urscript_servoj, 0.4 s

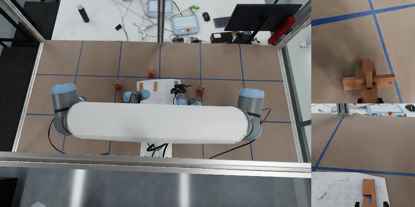R joints 16 -69 98 -64 55 71, 473 -173 71, 72 3 -69, 6 -100 2, 38. L joints -20 -124 -103 -58 -87 -231, 352 264 61, 14 56 -82, 35 75 57, 28. Camera -181 -4 1635, 30 1 -95, 3 -100 -1
servoj([0.2871, -1.2070, 1.7174, -1.1193, 0.9667, 1.2479]) # right
rq_move(144) # right
servoj([-0.3437, -2.1586, -1.7908, -1.0058, -1.5146, -4.0377]) # left
rq_move(175) # left

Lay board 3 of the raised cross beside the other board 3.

rq_move(145) # right
servoj([-0.3509, -2.1626, -1.8324, -0.9604, -1.5164, -4.0307]) # left
rq_move(254) # left
